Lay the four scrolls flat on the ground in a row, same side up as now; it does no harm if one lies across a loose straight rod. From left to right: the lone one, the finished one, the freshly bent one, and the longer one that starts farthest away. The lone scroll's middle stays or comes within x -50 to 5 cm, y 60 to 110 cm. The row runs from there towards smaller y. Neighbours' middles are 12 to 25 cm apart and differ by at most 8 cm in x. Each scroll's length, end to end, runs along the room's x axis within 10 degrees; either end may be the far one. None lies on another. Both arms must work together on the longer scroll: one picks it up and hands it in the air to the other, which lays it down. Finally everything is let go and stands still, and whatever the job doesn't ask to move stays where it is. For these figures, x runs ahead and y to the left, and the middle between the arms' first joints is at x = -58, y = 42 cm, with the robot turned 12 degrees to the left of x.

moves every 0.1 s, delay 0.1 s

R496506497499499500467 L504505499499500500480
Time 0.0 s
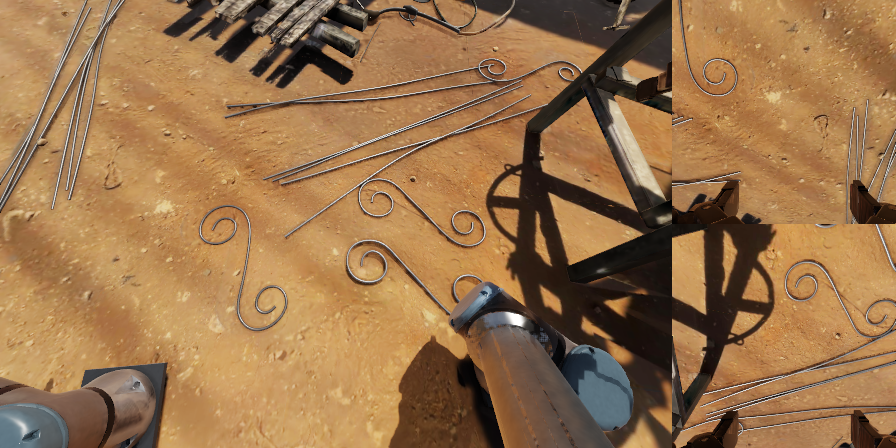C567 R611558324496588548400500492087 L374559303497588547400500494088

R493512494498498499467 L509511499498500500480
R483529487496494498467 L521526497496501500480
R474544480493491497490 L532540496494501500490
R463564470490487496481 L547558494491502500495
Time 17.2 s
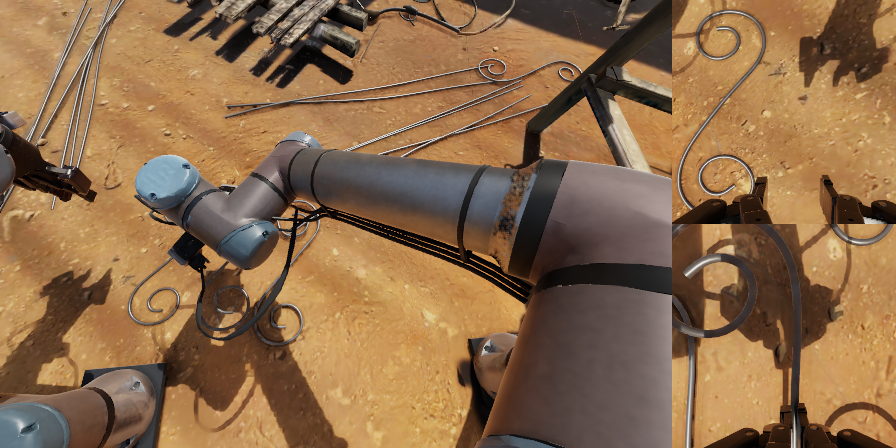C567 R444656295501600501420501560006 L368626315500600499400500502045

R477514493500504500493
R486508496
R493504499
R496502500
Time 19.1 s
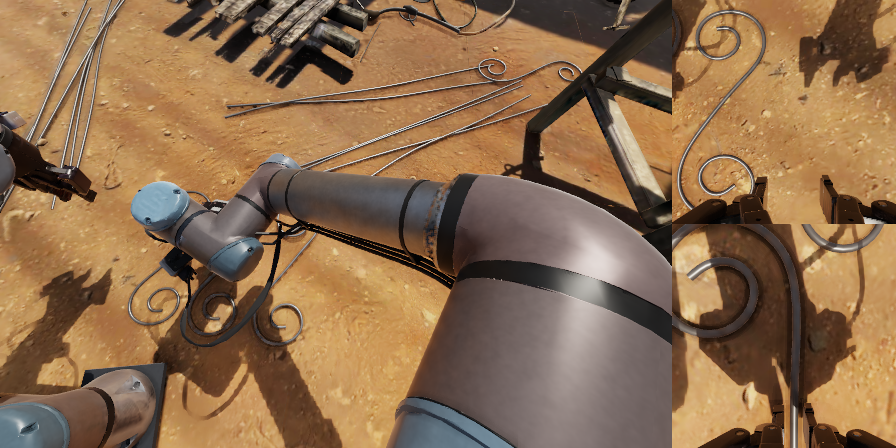C567 R436667293500600501423499564025 L368626315500600499400500502045

R501501500
R501501500
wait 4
R500495500
R500490500
R504478503
R508467506
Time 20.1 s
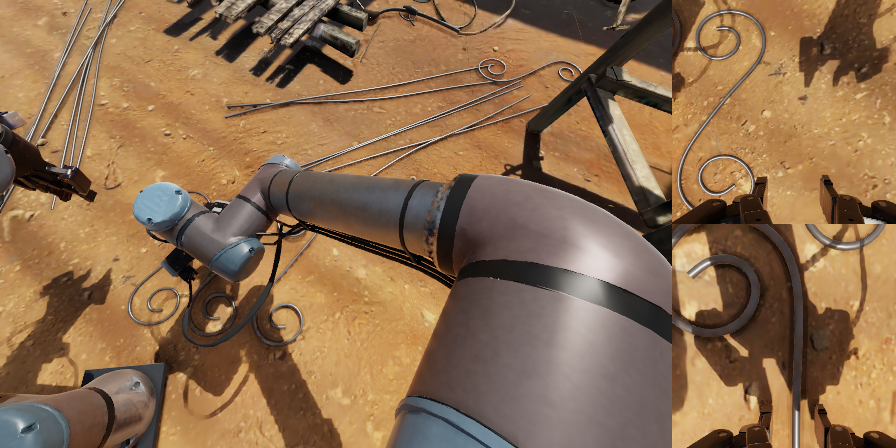C567 R437668293500600501423500564036 L368626315500600499400500502045

R521459517501501499481
R534457527502502497481
R555463541504503495481
R570470553505504494490
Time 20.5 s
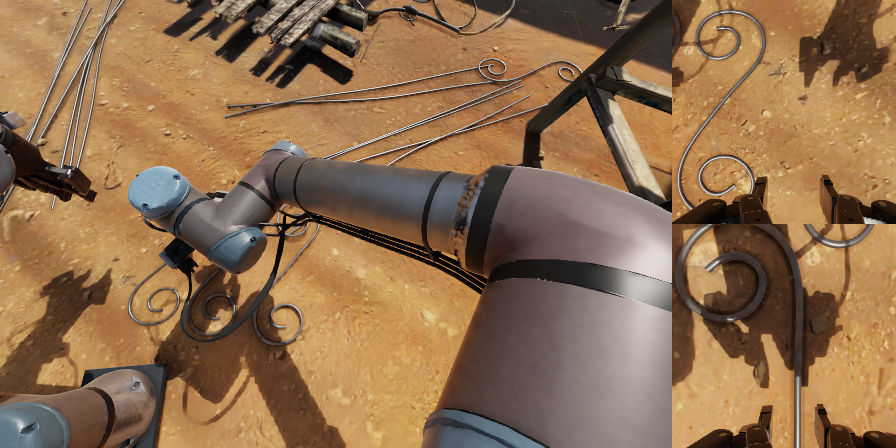C567 R441659296501600501424500564029 L368626315500600499400500502045

R583476562506505493494
R591481567506505493500
R595484570506505492500
R597485572506506492500
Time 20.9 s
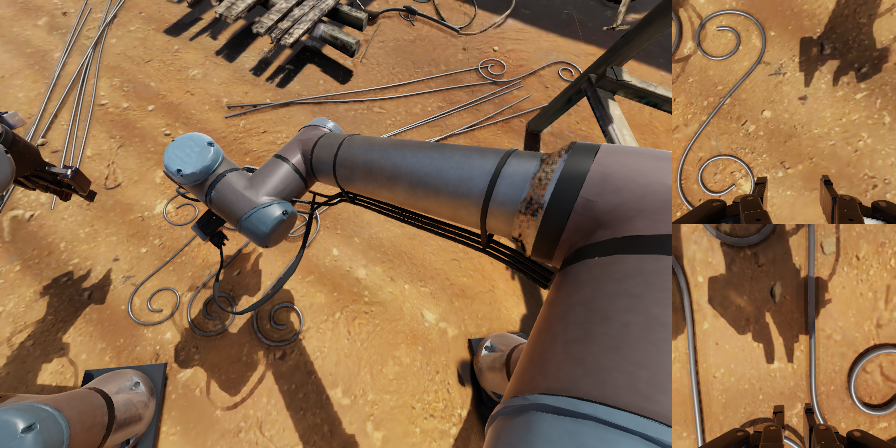C567 R460654311507600506426501567017 L368626315500600499400500502045

R598486573506506492500
R599487573506506492500
R599487573506506492500
R599487573506505492500
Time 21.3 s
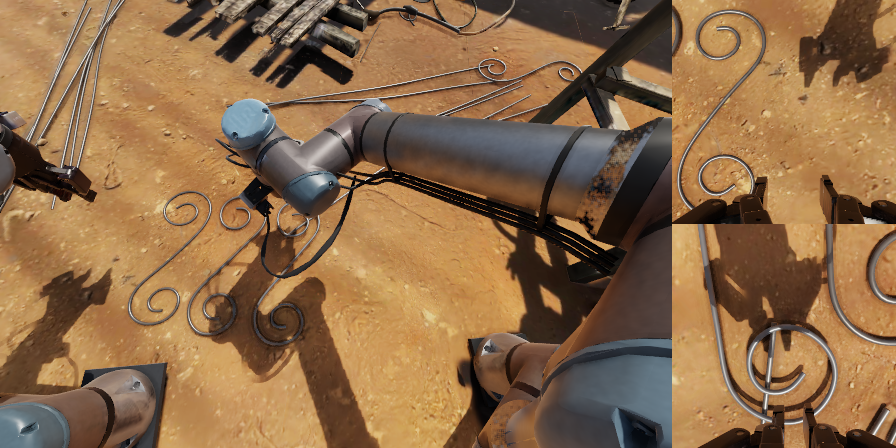C567 R486650330515598510430503571017 L368626315500600499400500502045

R599487573507505492500
R599486573507505492500
R600486573507506492500
R600486573506506492500
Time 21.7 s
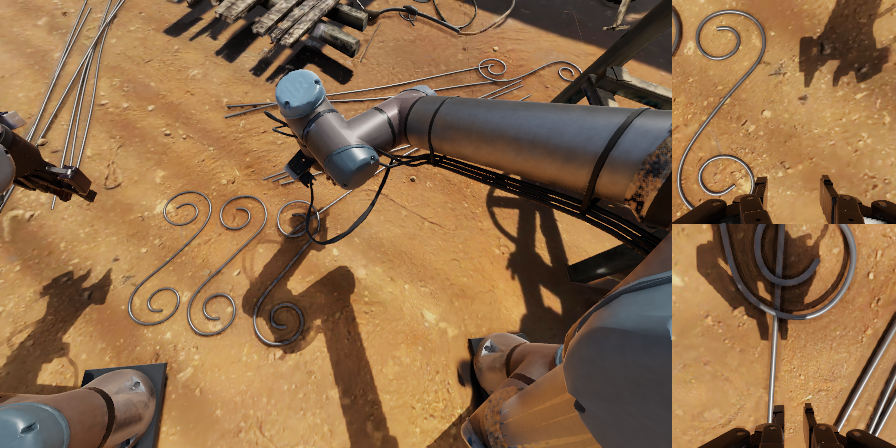C567 R506648346521597514433504574017 L368626315500600499400500502045

R600486573506506492500
R600487573506506491500
R599487573506506491500
R599487573507506491500
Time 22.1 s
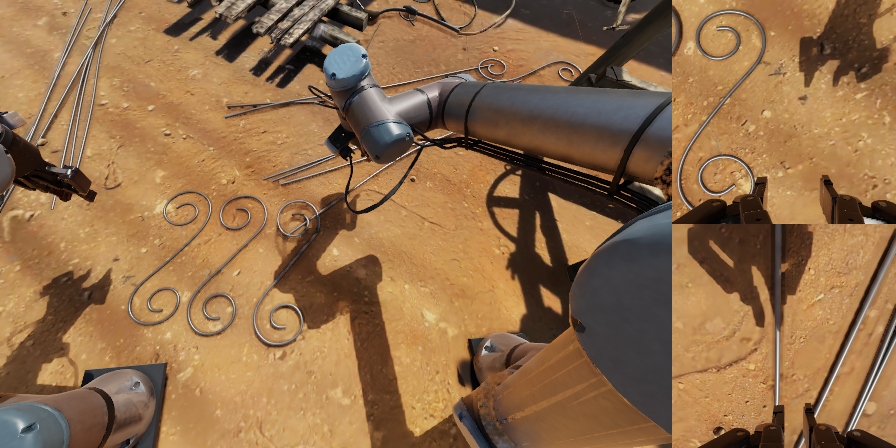C567 R530645364528594518437504577017 L368626315500600499400500502045

R599488574506506492500
R599488574506506492500
R600488574506505492500
R600488574506505492500
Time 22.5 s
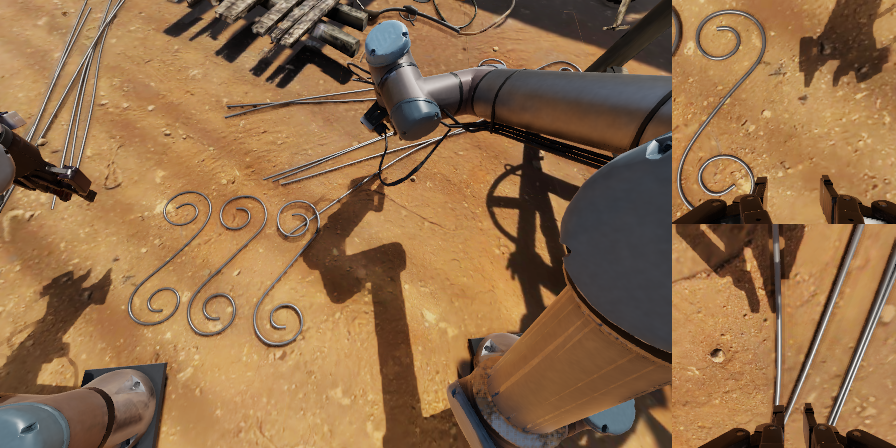C567 R554643382536591521441505581017 L368626315500600499400500502045

R600488574507505491500
R600488573507506491500
R600487574507506491500
R600487573506506491500
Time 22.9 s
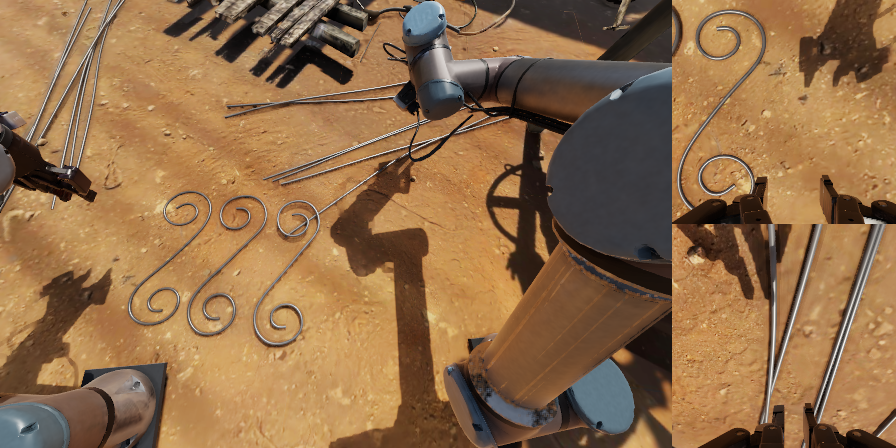C567 R580640402544586524446504584017 L368626315500600499400500502045

R600487574506506492500
R600488573506506492500
R600488574506506492500
R599488573506506492500
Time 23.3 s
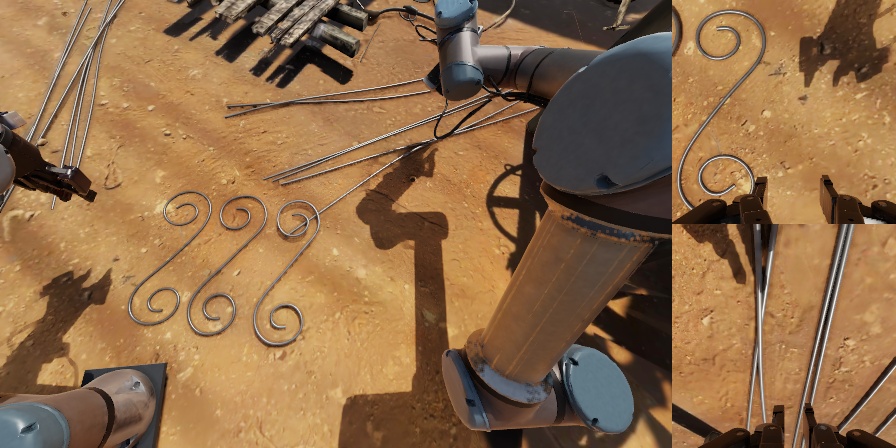C567 R601637417550582526450504586017 L368626315500600499400500502045

R599488573506506491500
R599488573506506491500
R598493572506505492500
R596499570506505492500
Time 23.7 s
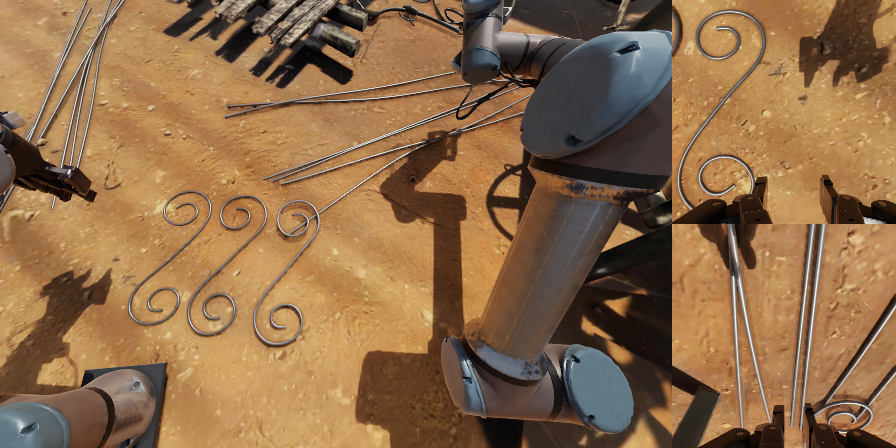C567 R625635435557577527454503589017 L368626315500600499400500502045

R591510567505504494500
R587521564505504494500
R582532560504503495500
R578541557503503496500
